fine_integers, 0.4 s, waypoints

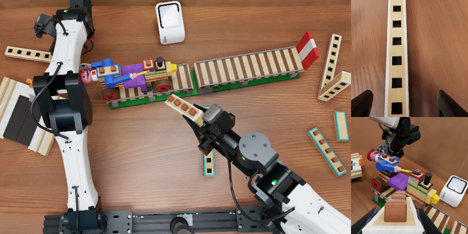R 244 -18 260, 71 69 -15, 70 -70 11, 31. L 540 385 85, 17 66 -73, 97 -23 2, 57. Camera 22 33 910, 31 -2 -95, -3 -100 1
24378,-1780,26026,-19076,-9026,-17156,3100,54000,38467,8541,-20082,-16088,-8159,5655

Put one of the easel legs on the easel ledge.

24379,-1779,26022,-19078,-9039,-17133,0,53574,40484,6316,-19543,-16094,-8065,5672
